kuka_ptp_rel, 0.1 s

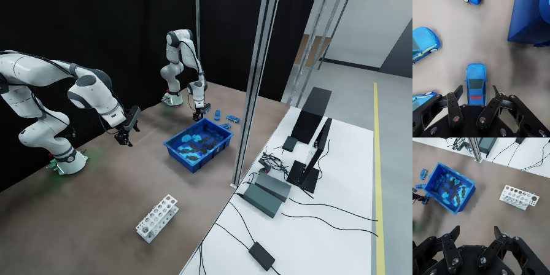R joints 16 -6 1 -112 14 114 -13, 531 -312 401, 7 26 -96, 41 -89 -21, 88. L joints 0 12 -13 -156 13 167 -23, 381 426 22, 0 0 -100, -3 -100 0, 78. Camera 1220 -664 1020, -43 61 -67, 82 58 0

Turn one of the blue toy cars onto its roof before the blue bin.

R: PTP_REL {A1 0.99, A2 -0.48, A3 0.46, A4 -1.71, A5 1.97, A6 2.64, A7 -2.18}
L: PTP_REL {A1 -0.24, A2 -0.04, A3 0.21, A4 -0.07, A5 -0.10, A6 0.09, A7 0.00}
L: GRIP(74.0)
